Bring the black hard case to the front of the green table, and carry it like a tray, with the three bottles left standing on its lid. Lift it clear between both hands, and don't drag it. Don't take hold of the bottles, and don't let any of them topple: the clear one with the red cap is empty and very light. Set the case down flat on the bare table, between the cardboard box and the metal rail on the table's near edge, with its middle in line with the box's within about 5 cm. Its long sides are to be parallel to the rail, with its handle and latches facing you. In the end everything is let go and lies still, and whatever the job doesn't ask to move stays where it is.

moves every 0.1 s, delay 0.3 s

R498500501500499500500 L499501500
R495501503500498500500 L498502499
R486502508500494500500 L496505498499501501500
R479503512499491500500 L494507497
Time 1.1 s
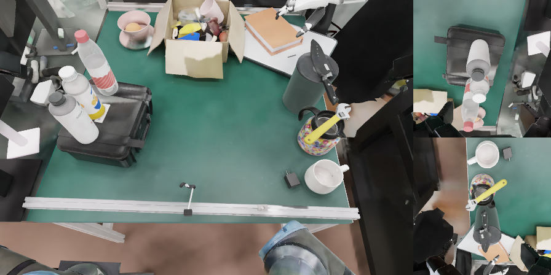C562 R594580321503587550400502503088 L411583325502587549400502502088

R468505517499486500500 L492512497498502502500
R461505521499483500500 L490516497498502502500
R451508526499479501500 L489521496497503503500
R445510530498476501500 L488524496497503503500
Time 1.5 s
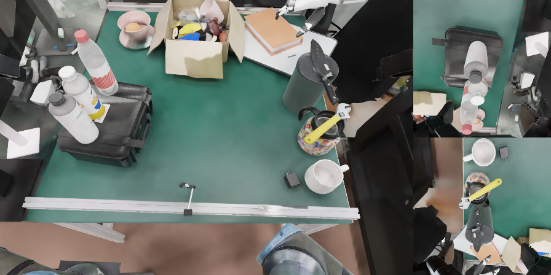C562 R587581325498587549400502492088 L409585325502588548400500503088

R439514532498473500500 L489527496496503504500
R437516533498472500500 L489529496496503504500
R435518533498472500500 L490530496496503504500
R434519533498472501500 L489531496496503504500
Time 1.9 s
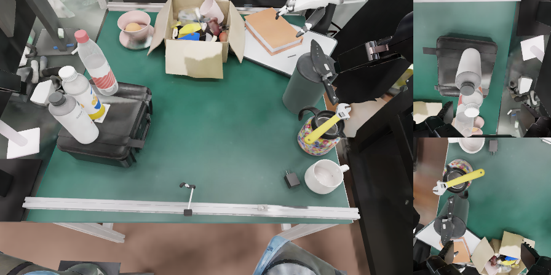C562 R568585335483588545407501464088 L405593323500589545400496507088

R434521532498471501500 L491530497496504504500
R435523531498471501500 L491531497496504504500
R436525531498471501500 L491531497496504504500
R436526530498472501500 L491531497496503504500
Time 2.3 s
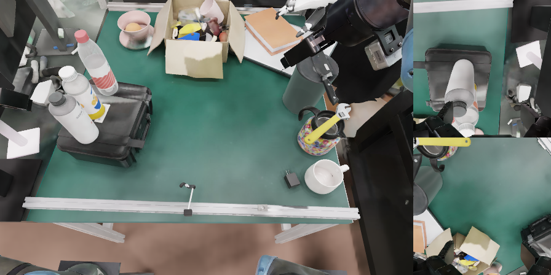C562 R544592348468589533426499433088 L401604322497592540401492511088

R437528530498472501500 L492531498496503504500
R437529529498471500500 L493531498497503504500
R437531529498471500500 L493532497497503504500
R438532528498471500500 L493531497496504505500
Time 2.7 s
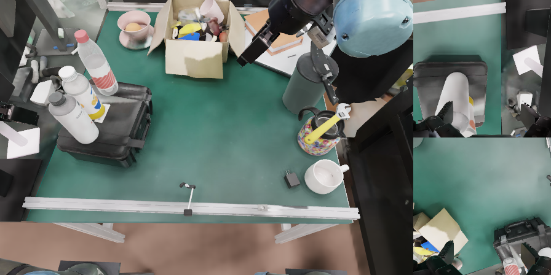C562 R520601359458589517455496411088 L398615321494593536402487516088

R439535527498472501500 L493531498496504505500
R440537527498471501500 L493531498496504504500
R442538526498472501500 L494531498496503504500
R445538525498473501500 L495530498496503504500
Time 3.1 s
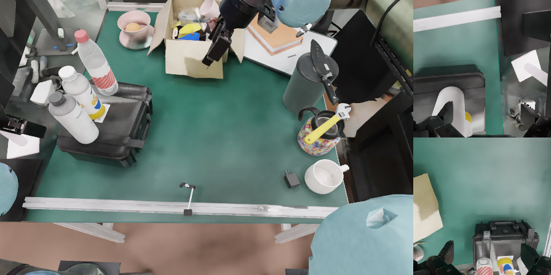C562 R498613370455589499490493401088 L396627320490594532404482522088

R451538522498475501500 L496528499497503504500
R454537520498476500500 L496526499497503503500
R462534517498480500500 L497523499497502503500
R467531514498482500500 L497520499497502502500
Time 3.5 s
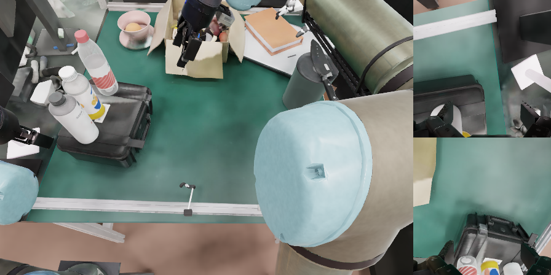C562 R478627379457588481525491404088 L394638319487595529406479526088

R477525511499487500500 L498515499498502502500
R482521508499489500500 L498512499
R490514505500493500500 L499508499
R493509503499495500500 L500505499
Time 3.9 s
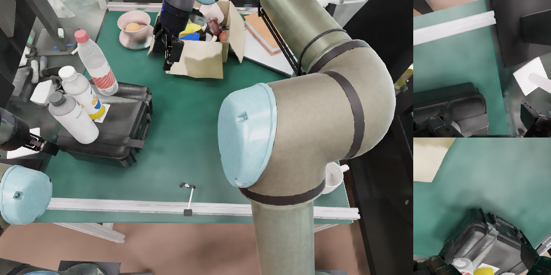C562 R465638385463588469547489412088 L393645319484595526407477530088

R497504501 L500502500
R498502501
hold
hold
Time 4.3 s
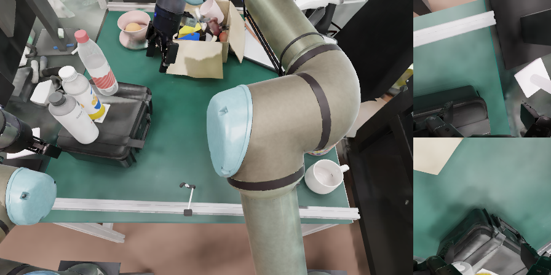C562 R463642387465588466553489416088 L393647319484595526408476530088

hold
R499505499500500500472 L499504500500500500460
R498509499500500500472 L499508500500500500460
R496520497500500500473 L497518501500500500460
R493527496500500500489 L496525501500500500460
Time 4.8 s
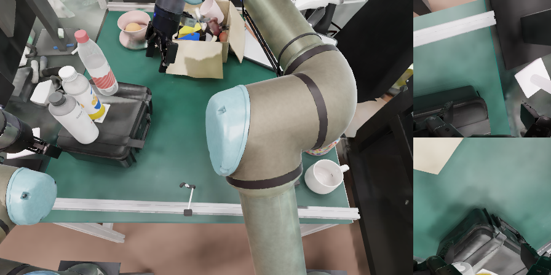C562 R462642387466588466553489416087 L393647319484595526408476530087

R492536493 L495532502500500500474
R491537493 L495534502499500500484
R491538492 L496535502
R490537491 L496534502
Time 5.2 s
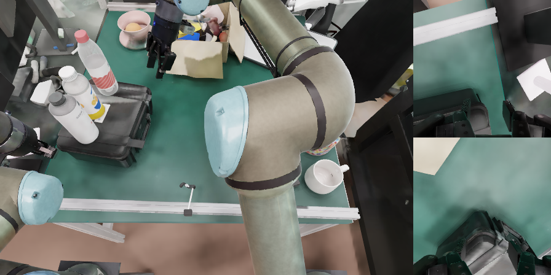C562 R460651385466588466553489416060 L391655320484595526408476530032

R490535490 L497532502
R490532489 L497530503
R489526490 L501526504
R489522489500499501500 L503522505
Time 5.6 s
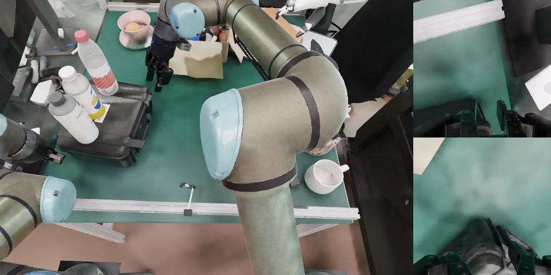C562 R457664382466588466553489416060 L390668321484595525408476530030

R490516491 L506515505
R491512491 L507509505
R493506494 L506504504
R495504496 L504502503
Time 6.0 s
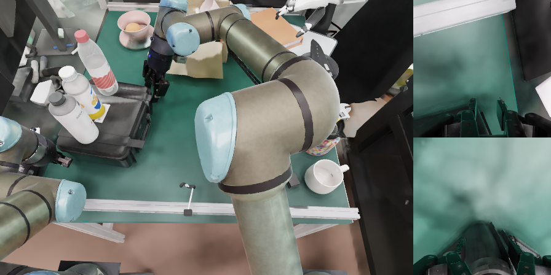C562 R453673379465587466554489416060 L391676323484595525408476530030

R498502499 L502500502
R499502499
hold
hold
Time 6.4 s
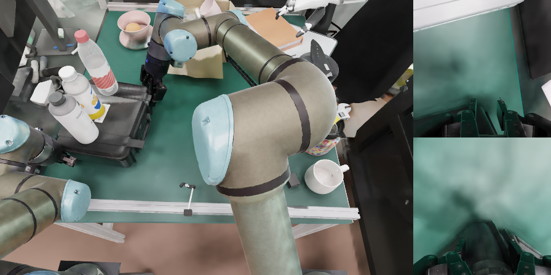C562 R451674377465587466554489416060 L392677324484595525408477530030

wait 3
R499500499 L500500501
R499500498 L500499501
R498499498 L501499502
R498499498 L501498501
R498498497 L501498502
R497497497 L501498501
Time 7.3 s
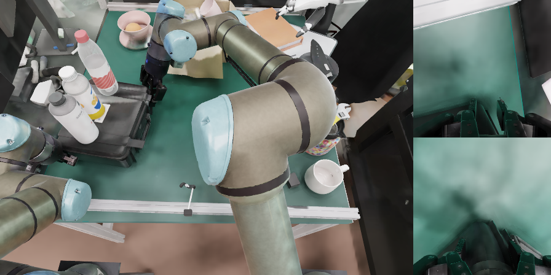C562 R451674377465587466554489416060 L393677324484595525408476530030

R497497497 L502499502
R497496498 L502499501
R497496498 L502498502
R497495498 L502497502
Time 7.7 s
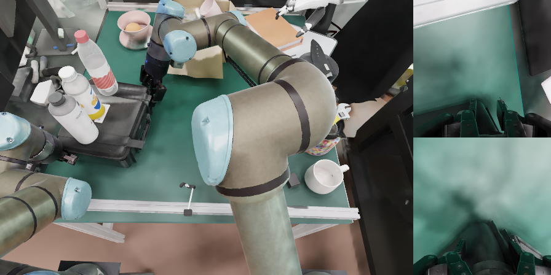C562 R451674377465587466553489416060 L393676324484596525408476530030

R497495498 L502497503
R496495498 L502497504
R496494497 L502497504
R496494497 L502496504
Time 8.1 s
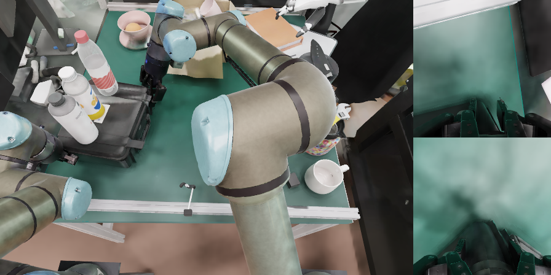C562 R451674377465587466553489416060 L393676324484596524408476530030

R496493498 L503496504
R497494499 L504496506
R496494498 L504496505
R496494498 L503495505
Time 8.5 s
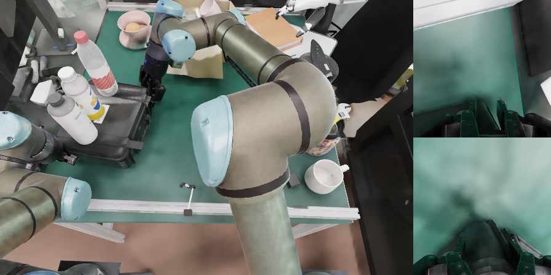C562 R451674377466588466554489416060 L393676324483596524408476530030

R496494498 L503495505
R496491498 L503493505
R496488498 L503490505
R496485498 L503487505
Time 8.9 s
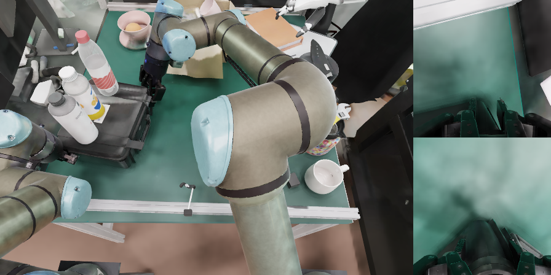C562 R451673377466588466553488416060 L393675324483596524408476530030

R496484498 L503487504
R495487498 L503490504
R495490498 L503494504
R495493499 L503497505
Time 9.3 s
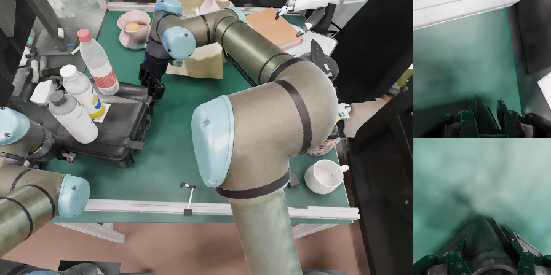C562 R451671376466588466553488416060 L393672324483596524408476530030

R495494498 L503497505
R495494498 L503497505
R495495498 L503497504
R495495498 L503497504
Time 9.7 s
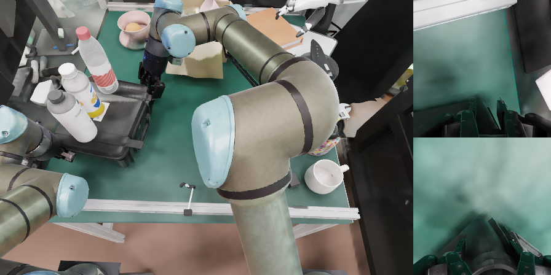C562 R451670376466588466553488416060 L393671325483596524408476530030

R495495498 L503497504
R495494498 L503497504
R495495498 L503497504
R495495498 L503497504
R495495498 L503497504
R495495498 L503497504
R495495498 L503497504
R497494498 L505496504
R499493498 L507496504
R503492498 L511495505
R505491498 L513494505
R508491498 L516494505
R510491498 L518493505
R512491498 L520494505
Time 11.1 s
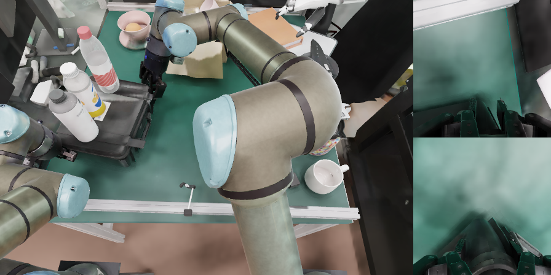C562 R453669377466588466553488416060 L395671325483596524408476530030

R507492497 L515494504
R507493498 L515495505
R508493498 L516495504
R512493498 L520495505
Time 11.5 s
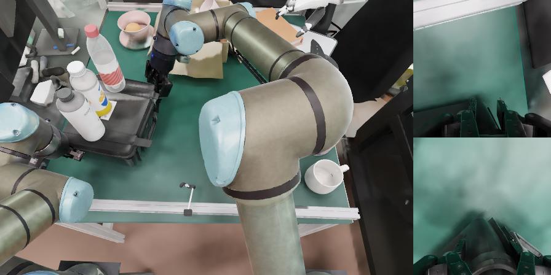C562 R458668377466588466553488416060 L401670325483596524408476530030

R506493498 L514495504
R506493498 L514495504
R508493498 L516495504
R513492498 L520495505
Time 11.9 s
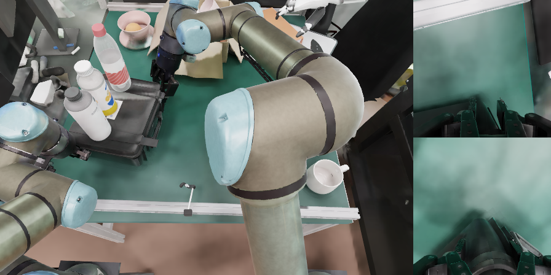C562 R463667377466588466553488416060 L405669325483596524408476530030

R507493498 L515495505
R506494498 L514495505
R508494498 L516495504
R512494498 L520495505
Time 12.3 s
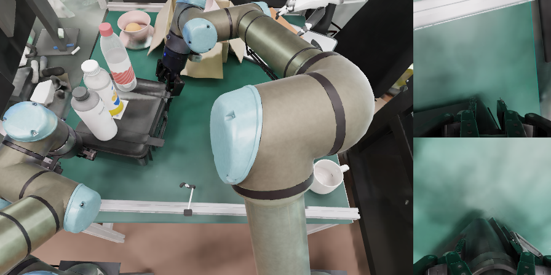C562 R468666377466588466553489416060 L410669325483596524408476530030

R507494498 L515495505
R507495498 L515496505
R508495498 L516496505
R513495499 L521496505
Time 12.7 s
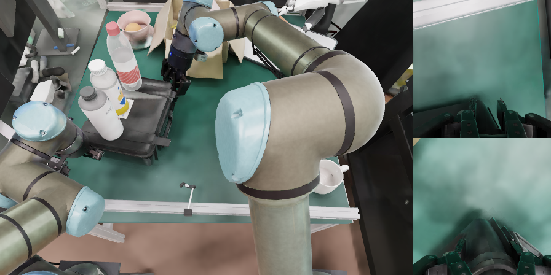C562 R472666377466588466553488416060 L414668325483596524408476530030

R507495498 L515496504
R507496498 L515497504
R508497498 L516498504
R513497499 L520499505
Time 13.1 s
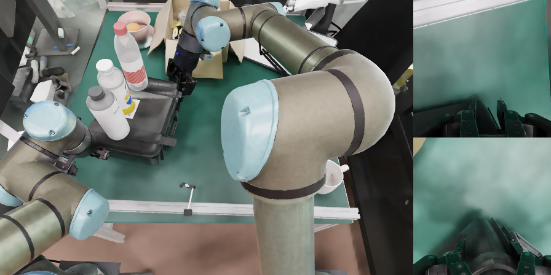C562 R477666377466588466554489416060 L419668325483596524408476530030

R507497498 L515498504
R507497498 L515498504
R508497498 L516498504
R513497499 L520499505
